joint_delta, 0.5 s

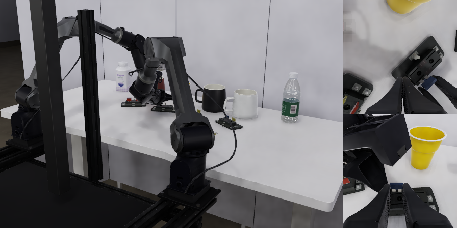R joints 54 129 -77 60 -42 -40, 412 90 53, 88 30 -37, 33 -95 -1, 16. L joints -15 122 -96 -19 60 10, 430 127 43, 6 -32 -95, -32 -90 28, 0. Camera -826 -796 500, 79 53 -32, 56 -83 0

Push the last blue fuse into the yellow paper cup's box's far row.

R497509504466494530484 L508493506470488519500
